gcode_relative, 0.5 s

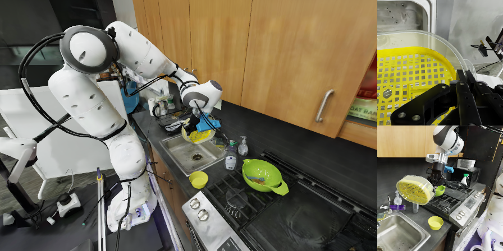R 339 150 314, -22 46 -86, -98 -10 19, 6. Camera 3 -529 763, 40 79 -46, 88 -47 -5

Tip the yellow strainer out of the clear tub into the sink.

G91 G1 X-4.7 Y45.9 Z-40.1 A0.5 B2.1 C0.4 S0.0
